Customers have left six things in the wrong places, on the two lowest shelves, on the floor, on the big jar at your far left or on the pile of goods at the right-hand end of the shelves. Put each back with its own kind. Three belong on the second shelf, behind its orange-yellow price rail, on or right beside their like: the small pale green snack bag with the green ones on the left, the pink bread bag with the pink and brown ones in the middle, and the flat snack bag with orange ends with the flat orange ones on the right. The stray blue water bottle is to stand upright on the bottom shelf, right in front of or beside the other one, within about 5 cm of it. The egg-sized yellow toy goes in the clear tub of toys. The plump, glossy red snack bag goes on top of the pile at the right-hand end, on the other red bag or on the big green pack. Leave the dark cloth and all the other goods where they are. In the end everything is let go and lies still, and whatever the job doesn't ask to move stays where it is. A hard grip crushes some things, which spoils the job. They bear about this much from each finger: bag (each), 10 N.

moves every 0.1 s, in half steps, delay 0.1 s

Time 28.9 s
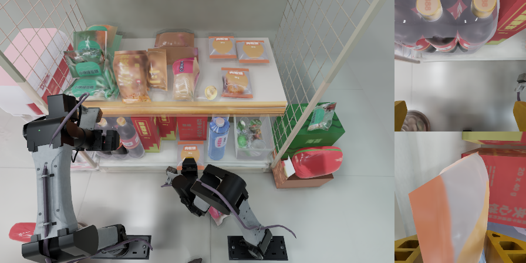C556 R490723359500524597494403524038 L415659345500589545600498503094

R502484494
R500484494
R500490494
R500496496
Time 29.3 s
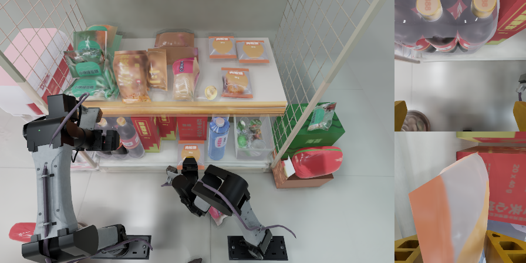C556 R490722359501523597495403523038 L415659345500589545600498503094

hold
hold
hold
R497480492498496498500
R493458483496492496500
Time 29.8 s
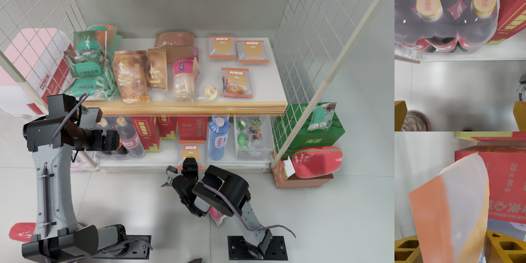C556 R491721359501523597495403523038 L415659345500589545600498503094

R490422475496488498500
R486400471498484500500
R487390465498480500500
R487390461496478500500
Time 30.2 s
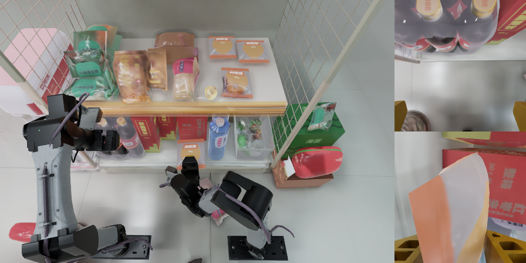C556 R491709354498526596490404526038 L415659345500589545600498503094

R491392459496478496500
R493388461498480498500
R494382467500482500500
R494372473502486504500
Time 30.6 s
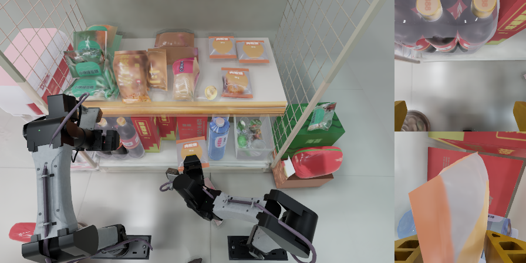C556 R494692346492531595482406529038 L415659345500589545600498503094

R502364480504490506500
R513366483504494506500
R527370486501500508500
R535372489501504508500
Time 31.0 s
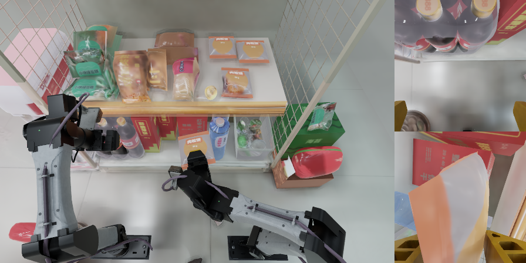C556 R498677341489532594479407530038 L415659345500589545600498503094

R544372495503508512500
R554374500505512514500
R565376509503516514500
R573378518503520514500
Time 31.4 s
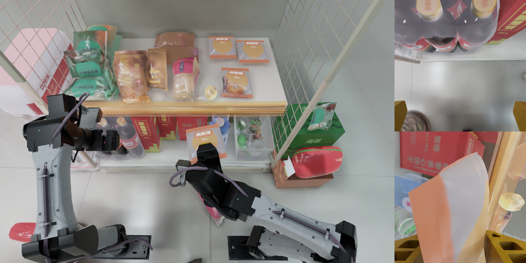C556 R506660338491534594479407532038 L415659345500589545600498503094

R574386530503520516500
R571396540501518518500
R574410558499514518500
R569420571497510518500
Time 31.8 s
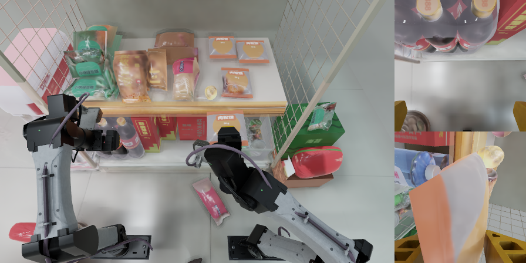C556 R523641342505533594492406533038 L415659345500589545600498503094

R563438589495504514500
R558448601495496514500
R554458606497490514500
R548458608503484514500
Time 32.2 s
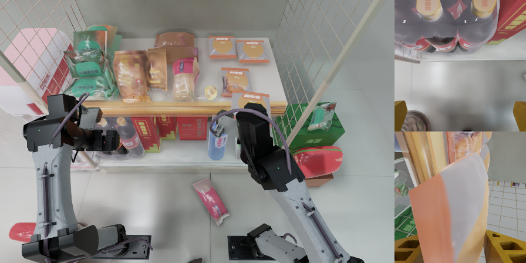C556 R541632355516536592506407535038 L415659345500589545600498503094

R544464610505480510500
R546470612505478508500
R545484614504474502500
R545492614502472500500
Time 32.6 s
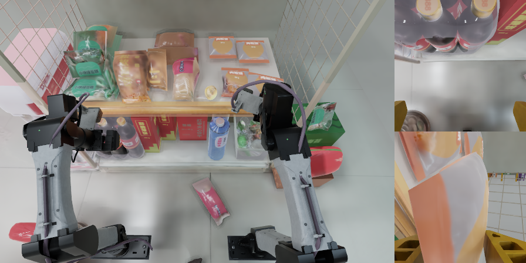C556 R554629371515536592513407534038 L415659345500589545600498503094

R536508605500470494500
R527516598499468492500
R514522581497470488500
R509520571497472486500
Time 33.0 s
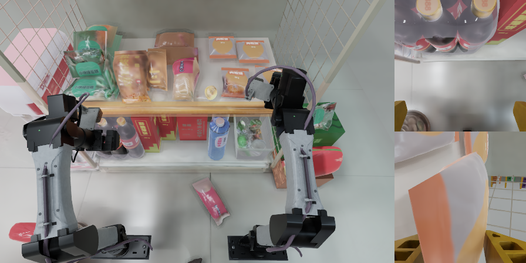C556 R563634387509540591510408539038 L415659345500589545600498503094

R502520558501476486500
R500520552503480488500
R499526544505484492500
R499542542500488496500
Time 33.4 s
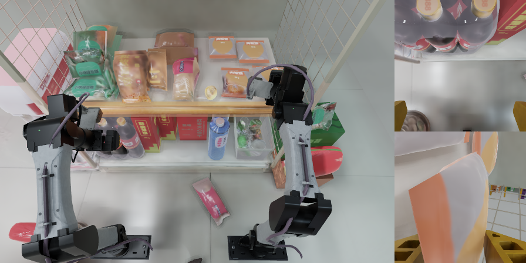C556 R564638394505540592502408540038 L415659345500589545600498503094

R502546532496490498500
R502542526494490500500
R500526520496490500500
R500516520498492500500
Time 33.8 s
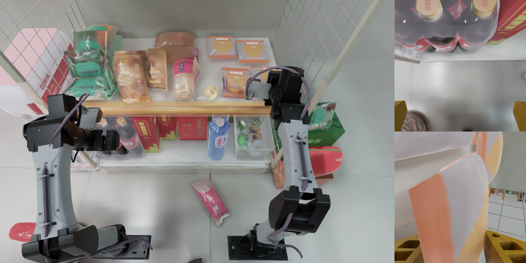C556 R564641396504540592500408540038 L415659345500589545600498503094

R501516518498492498500
R501516518498492498500
R501512516500494500500
R499506510
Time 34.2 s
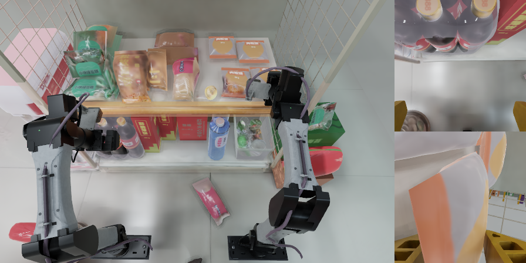C556 R564643398502541591499409541038 L415659345500589545600498503094

R500504504
R500504502
hold
hold
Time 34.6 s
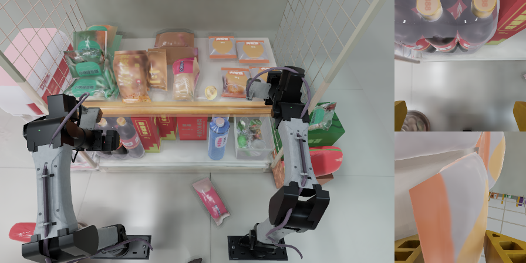C556 R564643398500540592499408540037 L415659345500589545600498503094

hold
R500498500498500500512
R500496500498500500512
R500498500498500500507
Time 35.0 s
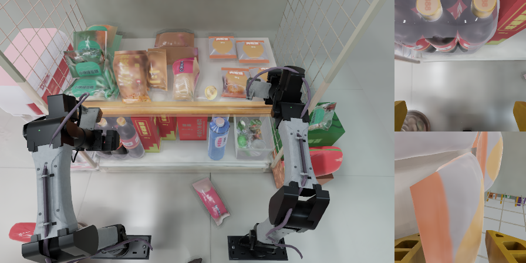C556 R564642399500539592499408539045 L415659345500589545600498503094

R502502500
R501494482
R501486466
R500478448
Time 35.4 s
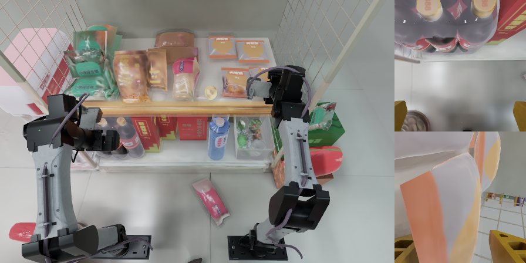C556 R564642398500539592499408539049 L415659345500589545600498503094

R499470438
R497460434
R495458429
R481460434497506512505
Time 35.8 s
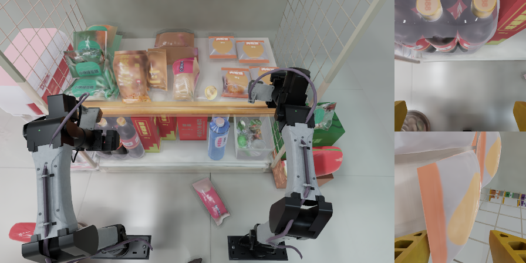C556 R564639391500541591499409541049 L415659345500589545600498503094

R467466439492512525505
R451466454491520539508
R441452461496526548506
R433452465498536558507
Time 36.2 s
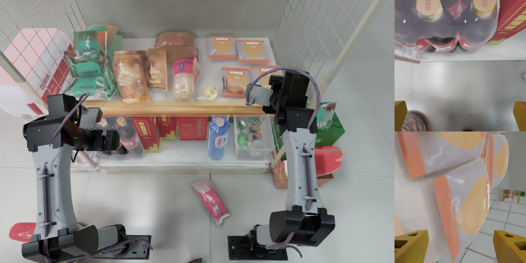C556 R558638383498549587511414549057 L415659345500589545600498503094

R432464469495542564505
R430472473493548570500
R432480477490552571500
R429488483490554571500
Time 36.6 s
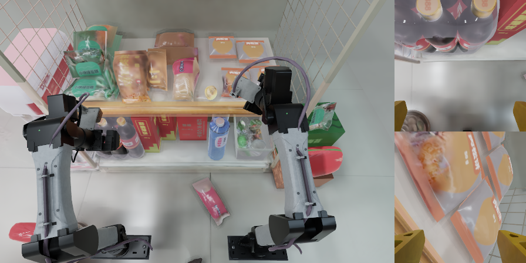C556 R544635378495554584542425551063 L415659345500589545600498503094

R429492484492556572500
R429492483492558572500
R431490481492560572500
R433488483494560572500
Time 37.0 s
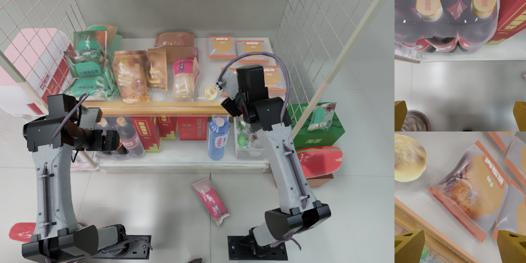C556 R530637375494559580569445546063 L415659345500589545600498503094

R433488485495560570500
R441490485495556564500
R447490486498554558500
R459488487498548548500
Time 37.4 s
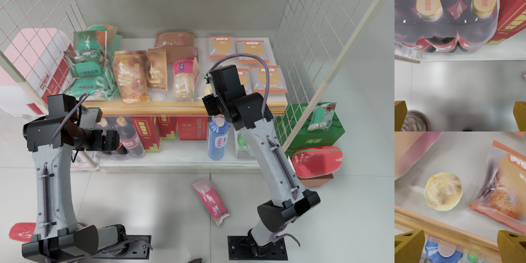C556 R514638373493563577593476527063 L415659345500589545600498503094

R467486487501542542500
R485484493502532528500
R498484494503524516500
R506482494505516508500
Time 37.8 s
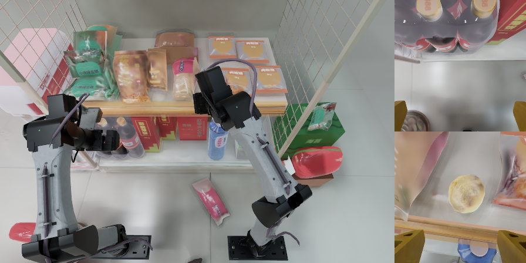C556 R507639372494564577599495512063 L415659345500589545600498503094

R508484495506512504500
R507484492504508500500
R507484492504506500500
R504484494504506500500
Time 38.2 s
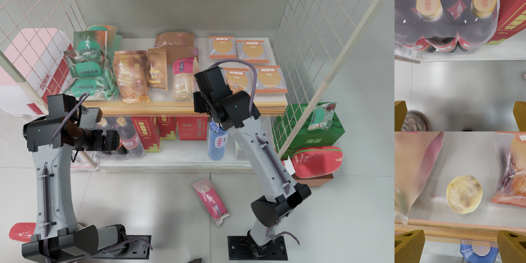C556 R507638372495563577600497508063 L415659345500589545600498503094

R504490496
R504494498
hold
hold
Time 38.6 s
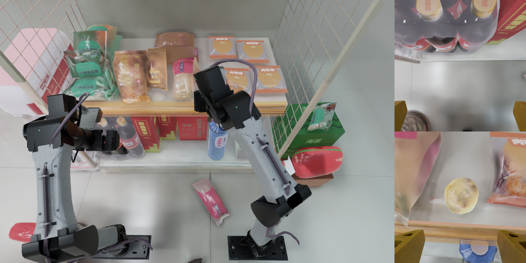C556 R508637371497562578600497506063 L415659345500589545600498503094

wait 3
R499512514
R498522530
R496538548
R495560560494496496500
R497574560490496493500
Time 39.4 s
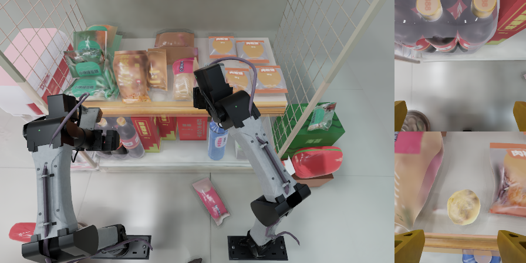C556 R507635375497558581600500505063 L415659345500589545600498503094

R494576556488494493500
R495564544490494495495
R495554536492494497495
R498544524492494497500
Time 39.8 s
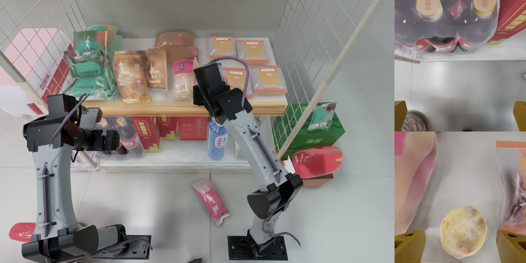C556 R507642384498559580600498504060 L415659345500589545600498503094

R499538514492494497500
R497534510492494495500
R497532508492494495500
R497532508492496497500
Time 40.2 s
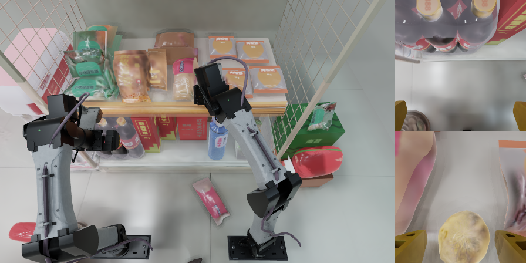C556 R507643385497559580600499505059 L415659345500589545600498503094

R499532508492496497500
R500528506494496498500
R498518504
R498508502
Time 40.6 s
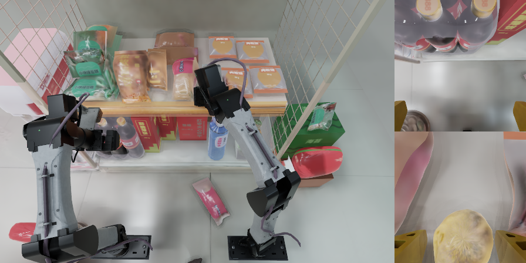C556 R507647386497562579600497506059 L415659345500589545600498503094

hold
R500500500500500500467
R500500500500500500467
R500500500500500500485
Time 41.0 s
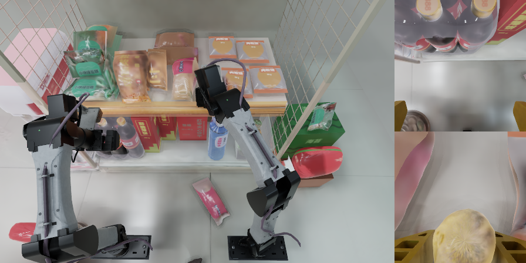C556 R507647386496562578600497507035 L415659345500589545600498503094

hold
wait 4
R500488498
R500474494
R501454492
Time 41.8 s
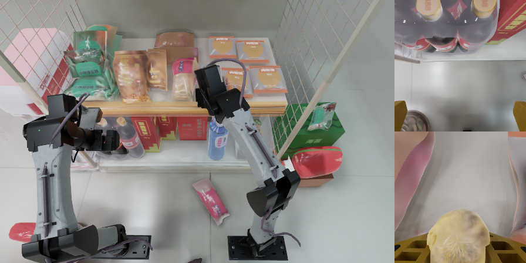C556 R507647386496563578600497507028 L415659345500589545600498503094

R501436490
R498438494508500505500
R498452496510502505500
R498472496506502502500
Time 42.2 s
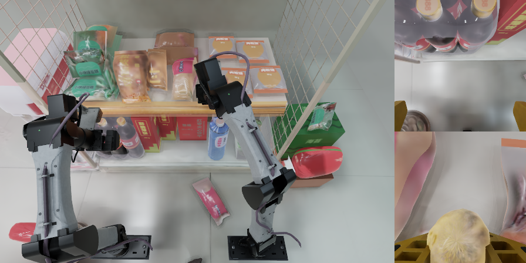C556 R507642385497564577600496507028 L415659345500589545600498503094

R498480496
R498480496
R498476494506500502500
R502478496506502502500
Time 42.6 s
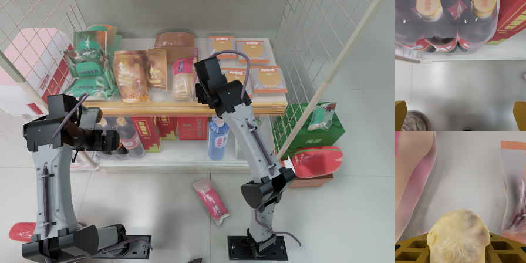C556 R507642385497564577600496507028 L415659345500589545600498503094

R502484496
R504486496
R502492496
R502496496
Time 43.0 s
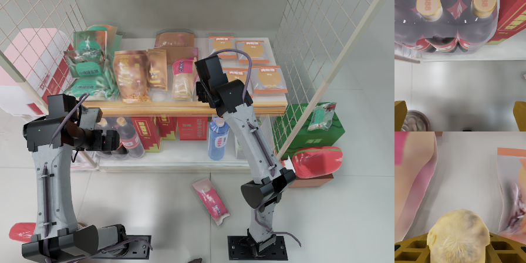C556 R507640385497562578600497507028 L415659345500589545600498503094

R500496498
R500496498
R500496498
R498498498
R498498498
R498498498
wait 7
R514492477
R525486458
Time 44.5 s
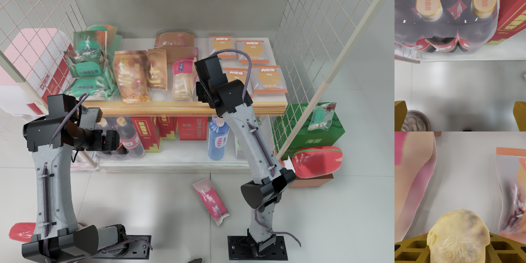C556 R507640385497562578600497506028 L415659345500589545600498503094

R546482429
R559484416
R575504412
R581522412
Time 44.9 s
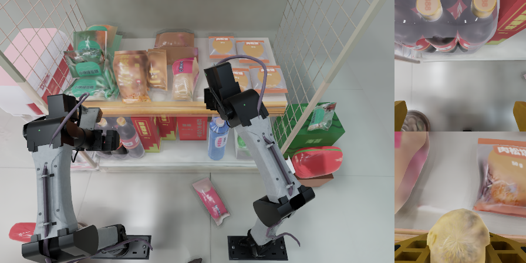C556 R514635372497561579600498506028 L415659345500589545600498503094

R590556423494498498500
R587580433494494498500
R582610450492494497500
R575628462492492495500
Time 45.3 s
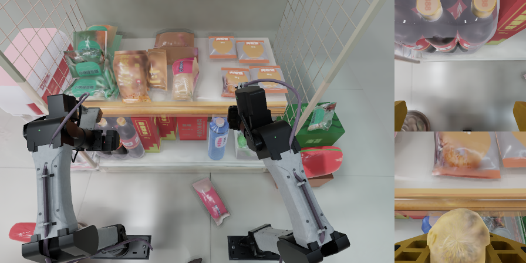C556 R532640358500558581600499501028 L415659345500589545600498503094

R570642473492490495500
R570648479492490497500
R565650489494490498500
R560652497494490498500
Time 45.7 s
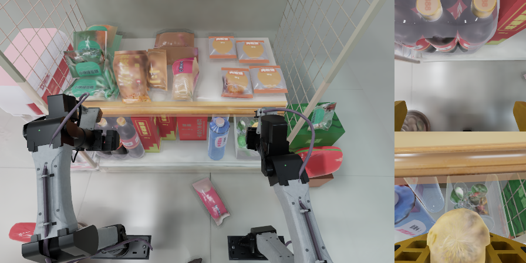C556 R548659353504556583600498496028 L415659345500589545600498503094

R541652509492488499500
R529650520490488501500
R509630537490488501500
R502616548486490501500
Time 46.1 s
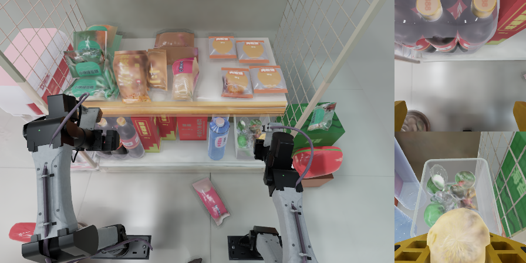C556 R557678356505553585600498495028 L415659345500589545600498503094

R496596550486492503500
R497584544488492503500
R495576540490492501500
R493576536488494501500
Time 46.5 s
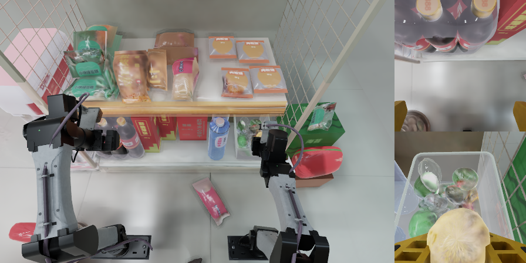C556 R558689366505554584600497496028 L415659345500589545600498503094

R493576536488494503500
R495572540490494501500
R495562544490494501500
R492554548492494501500
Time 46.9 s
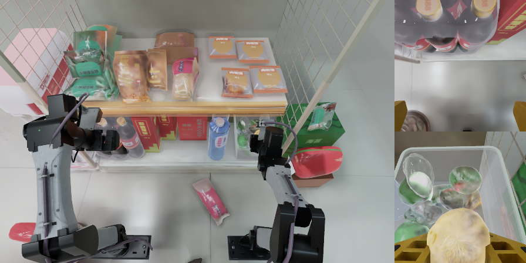C556 R559697372504556583600498496028 L415659345500589545600498503094

R494534552496494502500
R496516556
R497510540
R494508524
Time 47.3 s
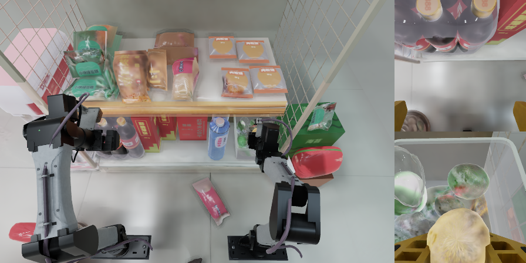C556 R559702379504558581600498497028 L415659345500589545600498503094

R493508512
R495508512
R495506512
R495508510
R495506508
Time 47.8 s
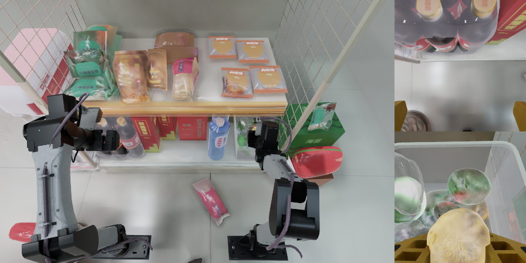C556 R559703381504558581600498497028 L415659345500589545600498503094

R496504504
R496502504
hold
hold
